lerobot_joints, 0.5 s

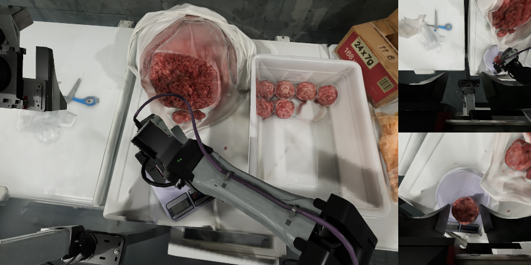R joints 62 122 96 -37 7 14, 242 115 62, 33 35 -88, 72 -69 0, 78. L joints 11 85 109 -87 6 9, 273 349 310, 47 -2 -88, -1 -100 2, 87. Camera 93 18 691, 37 5 -93, 13 -99 0
{"right_j1.pos": 62.0, "right_j2.pos": 121.8, "right_j3.pos": 96.1, "right_j4.pos": -36.5, "right_j5.pos": 7.3, "right_j6.pos": 14.0, "right_grip.pos": 89, "left_j1.pos": 10.6, "left_j2.pos": 84.8, "left_j3.pos": 109.4, "left_j4.pos": -87.2, "left_j5.pos": 6.2, "left_j6.pos": 9.4, "left_grip.pos": 100}

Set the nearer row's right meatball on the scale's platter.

{"right_j1.pos": 62.1, "right_j2.pos": 120.3, "right_j3.pos": 94.5, "right_j4.pos": -35.8, "right_j5.pos": 7.6, "right_j6.pos": 13.7, "right_grip.pos": 90, "left_j1.pos": 10.6, "left_j2.pos": 84.8, "left_j3.pos": 109.4, "left_j4.pos": -87.2, "left_j5.pos": 6.2, "left_j6.pos": 9.4, "left_grip.pos": 100}
